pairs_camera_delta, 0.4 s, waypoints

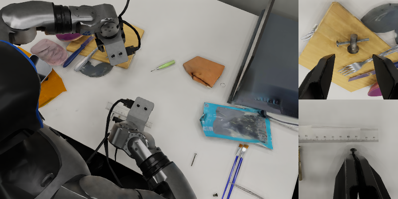R -33 85 761, 14 1 99, 91 39 -13, 1. L -110 -156 795, -5 22 97, -94 31 -12, 48. Camera 756, 0 -35 -94

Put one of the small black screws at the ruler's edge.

R: position x=+3 y=+0 z=+4 rotation rx=+0.1 ry=+0.5 rz=-0.1 grip=-1 | L: position x=+0 y=+0 z=+0 rotation rx=+0.0 ry=+0.0 rz=+0.1 grip=+1
